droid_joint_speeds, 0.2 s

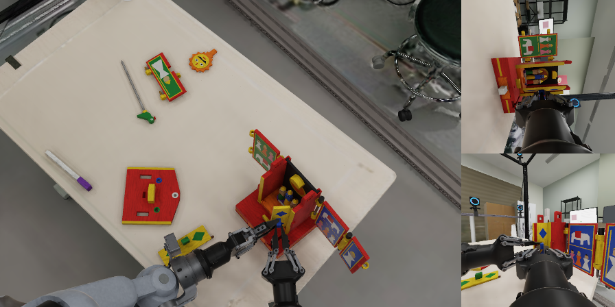R joints -48 76 -32 76 19 20 0, 443 208 115, 63 78 1, 78 -63 0, 11. L joints 87 -61 -15 -92 -111 -4 30, 442 220 115, 98 -22 1, -1 -1 100, 17. Camera 106 -6 1335, 28 31 -91, 74 -67 0

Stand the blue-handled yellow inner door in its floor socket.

[0.00, 0.00, 0.00, 0.00, 0.00, 0.01, 0.00, 1.00, 0.00, 0.00, 0.00, 0.00, -0.02, 0.01, -0.03, 0.60]
